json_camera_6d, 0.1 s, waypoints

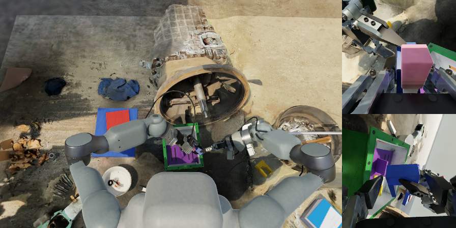R 163 185 1362, -89 33 32, -35 -2 -94, 70. L 153 189 1365, 76 46 46, -60 77 21, 26. Camera 1583, -1 -38 -93
{"right": {"position": [0.163, 0.185, 1.362], "rotation": [0.303, 0.943, -0.137, -0.351, -0.024, -0.936], "gripper": 0.070}, "left": {"position": [0.153, 0.189, 1.365], "rotation": [0.260, 0.433, -0.863, -0.600, 0.773, 0.207], "gripper": 0.026}}

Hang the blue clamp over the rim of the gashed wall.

{"right": {"position": [0.177, 0.180, 1.359], "rotation": [0.300, 0.943, -0.146, -0.357, -0.031, -0.934], "gripper": 0.071}, "left": {"position": [0.154, 0.189, 1.364], "rotation": [0.252, 0.433, -0.865, -0.600, 0.771, 0.211], "gripper": 0.000}}
